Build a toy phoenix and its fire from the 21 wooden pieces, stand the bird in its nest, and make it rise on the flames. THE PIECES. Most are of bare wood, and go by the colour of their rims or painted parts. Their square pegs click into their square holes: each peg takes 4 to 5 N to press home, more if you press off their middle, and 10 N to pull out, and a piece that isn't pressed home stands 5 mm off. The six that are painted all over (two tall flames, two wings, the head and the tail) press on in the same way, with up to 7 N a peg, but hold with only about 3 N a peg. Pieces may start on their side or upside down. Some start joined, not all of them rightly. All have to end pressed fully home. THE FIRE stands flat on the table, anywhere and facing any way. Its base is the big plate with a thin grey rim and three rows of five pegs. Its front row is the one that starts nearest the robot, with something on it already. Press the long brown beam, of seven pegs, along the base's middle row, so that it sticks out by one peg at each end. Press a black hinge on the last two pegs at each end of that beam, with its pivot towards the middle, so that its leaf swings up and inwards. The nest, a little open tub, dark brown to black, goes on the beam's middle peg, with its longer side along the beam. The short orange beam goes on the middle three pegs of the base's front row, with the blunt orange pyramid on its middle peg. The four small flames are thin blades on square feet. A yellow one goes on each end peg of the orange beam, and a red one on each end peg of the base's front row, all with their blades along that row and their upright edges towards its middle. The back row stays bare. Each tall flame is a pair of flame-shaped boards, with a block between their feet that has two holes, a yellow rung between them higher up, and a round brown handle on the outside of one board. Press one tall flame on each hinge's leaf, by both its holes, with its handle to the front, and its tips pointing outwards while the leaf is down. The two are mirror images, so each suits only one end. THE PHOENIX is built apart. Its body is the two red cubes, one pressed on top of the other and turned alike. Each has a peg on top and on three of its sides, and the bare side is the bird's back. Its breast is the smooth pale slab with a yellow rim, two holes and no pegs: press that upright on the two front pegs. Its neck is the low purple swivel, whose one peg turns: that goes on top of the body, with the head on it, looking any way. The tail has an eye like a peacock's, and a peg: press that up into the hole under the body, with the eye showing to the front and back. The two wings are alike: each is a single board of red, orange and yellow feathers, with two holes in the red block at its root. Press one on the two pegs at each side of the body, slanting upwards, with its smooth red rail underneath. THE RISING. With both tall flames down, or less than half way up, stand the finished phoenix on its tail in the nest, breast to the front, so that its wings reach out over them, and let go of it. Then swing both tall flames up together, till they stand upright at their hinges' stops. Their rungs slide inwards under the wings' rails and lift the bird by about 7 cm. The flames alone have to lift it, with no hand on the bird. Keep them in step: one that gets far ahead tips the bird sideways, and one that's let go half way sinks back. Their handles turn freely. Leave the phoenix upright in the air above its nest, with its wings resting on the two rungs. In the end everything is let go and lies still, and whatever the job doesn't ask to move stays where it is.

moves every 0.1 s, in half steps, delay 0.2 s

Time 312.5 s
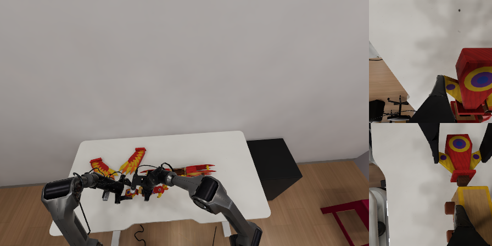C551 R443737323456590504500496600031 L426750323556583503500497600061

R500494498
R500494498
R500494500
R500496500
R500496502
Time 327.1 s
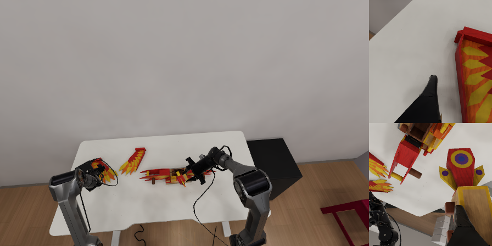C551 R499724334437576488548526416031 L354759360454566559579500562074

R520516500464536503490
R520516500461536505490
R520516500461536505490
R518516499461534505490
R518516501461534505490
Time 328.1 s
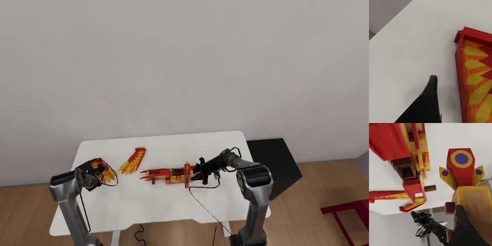C551 R508728336427567489499484401031 L354759360454566559579500562074

R518518501459532509490
R516518503459532509490
R516520501459532509490
R516520501461530509490
R514518501465526509490
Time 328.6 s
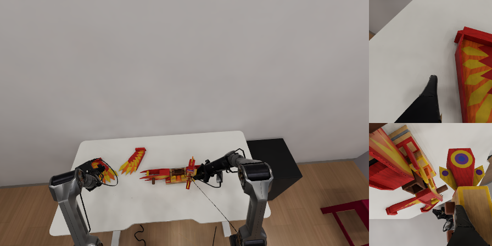C551 R511731339422562491478460411031 L354759360454566559579500562074

R510516499469522508490
R508514497473518508490
R508514497473516508490
R508516497475516508490
R506514496475514508490
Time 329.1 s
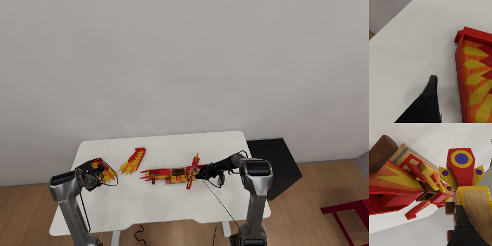C551 R514734340419558494466444424031 L354759360454566559579500562074

R502508496483510507490
R500504494490504505490
R499502492494500504490
R499502492494500504490
R499502492494500504490
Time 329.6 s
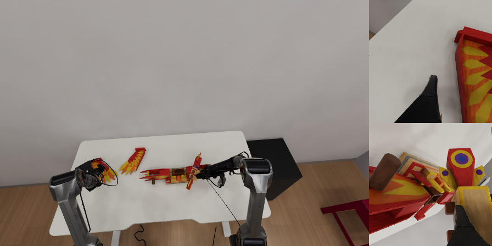C551 R515736341417556495462438431031 L354759360454566559579500562074

R499502492494500504490
R499502492496500504490
R498502494
hold
hold
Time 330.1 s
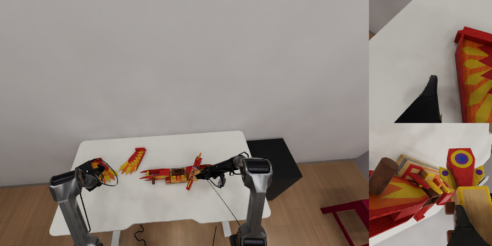C551 R515736340416555494463436433031 L354759360454566559579500562074

hold
hold
L491510509500500500460
L485520515500500500460
L485524517500500500464
L487528511498500500484
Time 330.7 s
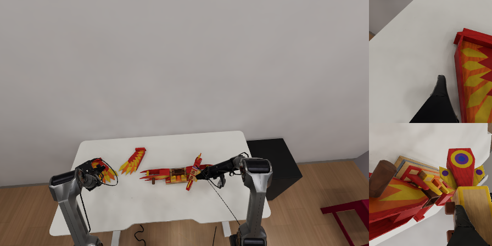C551 R515736340416554494463435433031 L353759362454565560579499562040

L487526509498500500495
L489524509
L489522507
L494518504
L494518504
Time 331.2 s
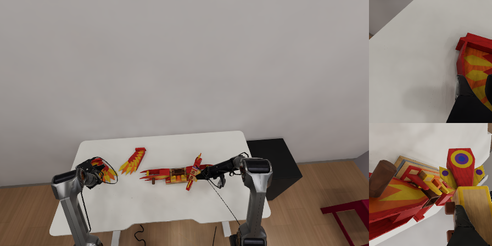C551 R515736340416554494463435433031 L351762365453565560578499562024

L494520504
L494520504
L496516502
L498512498
L498510498
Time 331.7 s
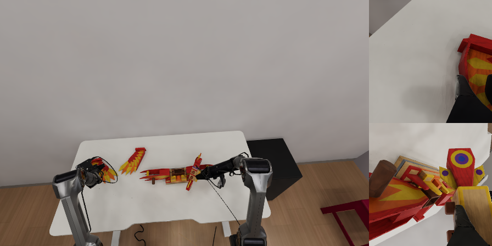C551 R515736340416554494463435433031 L350764366453565560578499563024

L498510496
L498510496
L500508496
L500506498
hold
hold
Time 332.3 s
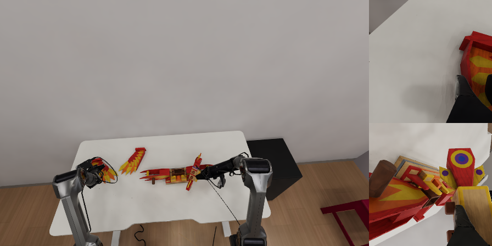C551 R515736340416554494463435433031 L350765366454566560578499562024

hold
hold
hold
L500498502500500500477
L500498502500500500477
L500500500500500500491
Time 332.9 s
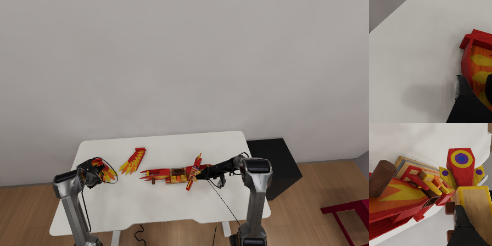C551 R515736340416554494463435433031 L350765366454566559579499562010

hold
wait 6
R481496492 L502478502
R461494485498500502490 L504454502
R442492475 L516430503504500496499
R430490468 L528416502509498493499
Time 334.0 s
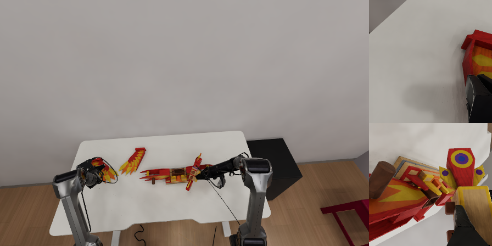C551 R513736339416553494463434435031 L350764366454566559579500561002

R438490473 L532426501509498491499
R448490472 L550440496505498484499
R454488470 L567448491504498478499
R455488466 L579450488502496474499
R466490477 L559464493502496480499
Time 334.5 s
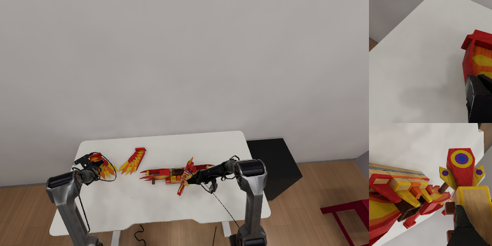C551 R502734332415553493463433435031 L356749366458566562579492561002

R475486482 L561468489502498478499
R483482483 L570470483500498476499
R483478481 L586468481498500472499
R487484485 L565476485500500478499
R493490493 L566480481498500478499
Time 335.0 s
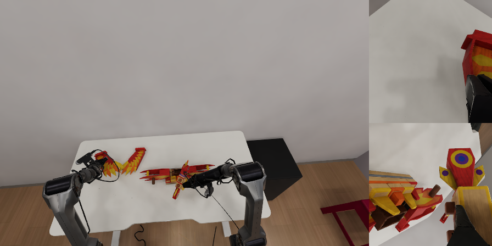C551 R497732327416553493463434435031 L369742364468572562576481562002

R496496500 L572480478498498474499
L588476475496500470499
L568482481498500476499
R496498500 L568484477496500478499
R498498500 L574486472496500476499
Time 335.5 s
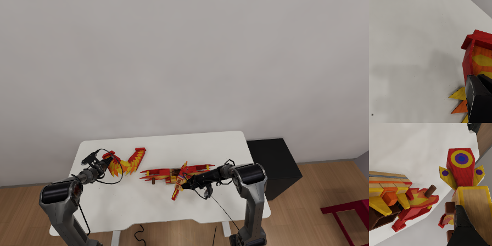C551 R496731326416553494463434434031 L383738361481577560572470562002

L587482467494502471499
L566486475496504478499
L566486473494504477499
L573486468494502473499
L587484461492504469499
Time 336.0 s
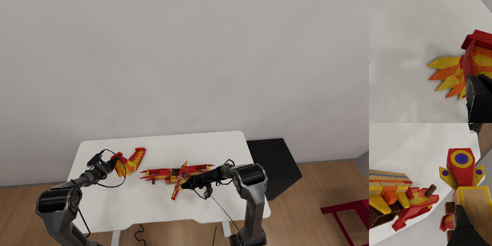C551 R496730326416554494463435434031 L396735357493581558568461562002

L569488469494502475499
L569488467492502475499
L573486464492504475499
L586484457490506471499
L565488465492506479499
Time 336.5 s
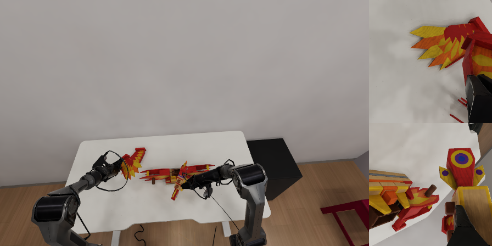C551 R496731326416554494463435434031 L409732351508583555562453563002

L565488463492504477499
L571484460490504475499
L584482453488506471499
L565486461490504475499
L563486459490506475499
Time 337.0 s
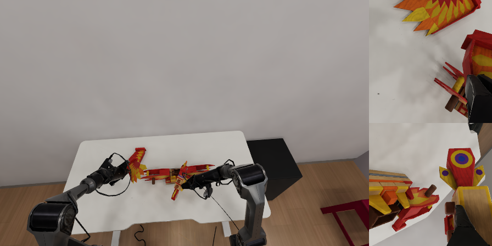C551 R496731326416554494463435434031 L423729344523584550558447563002

L570484453488506475499
L583480446486510471499
L566484455490508477499
L564482453488508477499
L568480449486508475499
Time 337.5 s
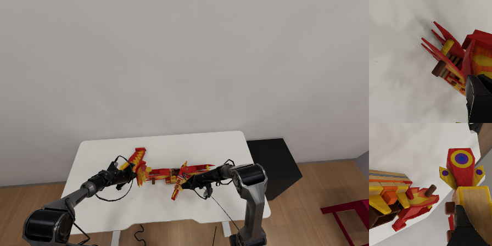C551 R496730326416554494463435434031 L435725337538582543551443564002

L577476442484510471499
L560482455488508477499
L558480452486508477499
L562478447484510475499
L571474437482512472499
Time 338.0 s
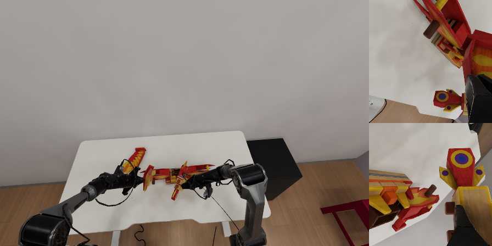C551 R496730326416554494463435434031 L446722330550579535547441566002

L576470432480514470499
L576468430478514470499
L572470433478512470499
L572470433476514470499
L569470435474514472499
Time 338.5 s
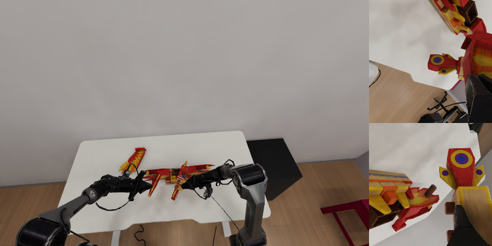C551 R496730326416554494463435434031 L459717319566572522542441569002

L561472441476514474499
L560484457476512478499
L557496470475512482499
L552502480475510486499
L541498485481508488499
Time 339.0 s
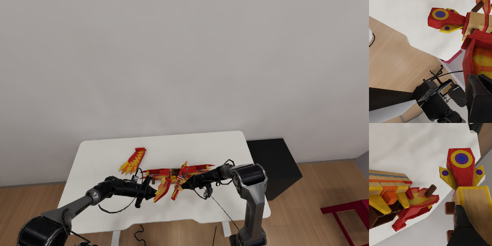C551 R496730326416554494463435434031 L470714309576564506540446574002

L531500494487506491499
L524502500493504491499
L520504506496502494499
L520502506498502494499
L518502505
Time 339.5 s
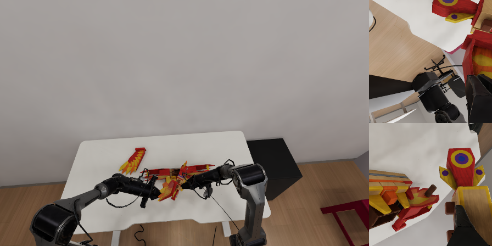C551 R496730326416554494463435434031 L475716310579562499540451578002

L517504507
L515502507
L514500503
L510496501
L508494499
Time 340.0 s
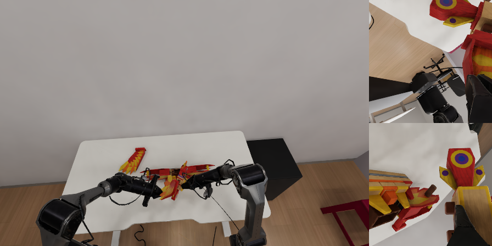C551 R496730326416554494463435434031 L476717311579561499539451578002

L508494499
L508494499
L508496497
L506496496
L504498496
hold
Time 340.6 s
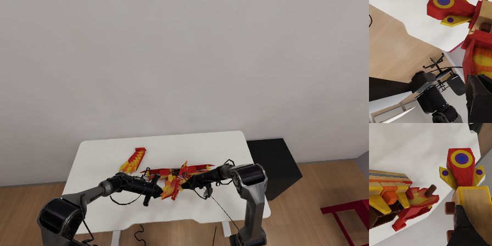C551 R496730326416554494463435434031 L477717311580560499539450577002

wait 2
L502504504
L503508508498502500499
L505512512
L503510512
L499506508
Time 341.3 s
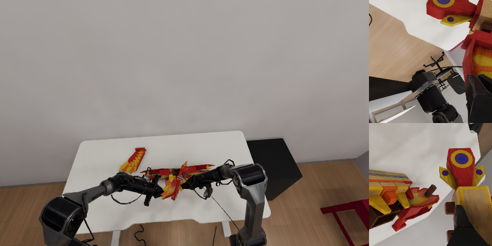C551 R496731326416554494463435434031 L478718312580560497540451577002

L498500504
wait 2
L500500504
L500502506
L501504508
L501508510
L501506508
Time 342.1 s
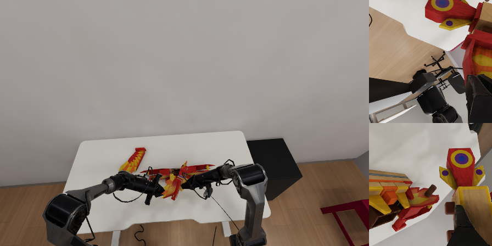C551 R496731326416554494463435434031 L479719313580560497540451577002

L500504506
hold
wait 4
R490486499500498506490 L504508502500504502499
R482474499499498512490 L510516501500508504499
R487484483497492508490 L509504519504502504499
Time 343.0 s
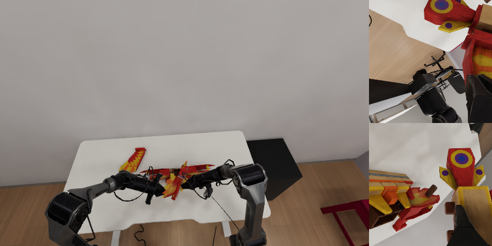C551 R496731326416554495462435434031 L479720314580560496540451577002

R489492465496486506490 L507492533510496503499
R487490461497484508490 L497504534508488505499
R487488459497482508490 L487518537506480504499
R482476472499486512490 L487526517500484504499
R475464484501490516490 L486534499494488504499
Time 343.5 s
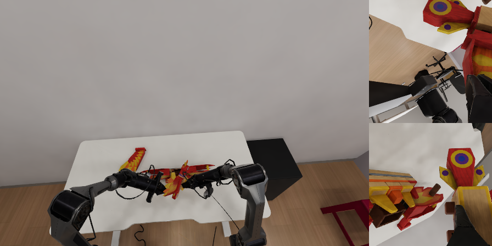C551 R497731327417555496460435435031 L480720316580560496541450576002

R475466484501492516490 L495518492494494502499
R471464484499490518490 L505506488494500500499
R471462466496484520490 L495512512498492506499
R468458449494478522490 L485518535503486512499
R463446437494472528490 L483522543503482514499
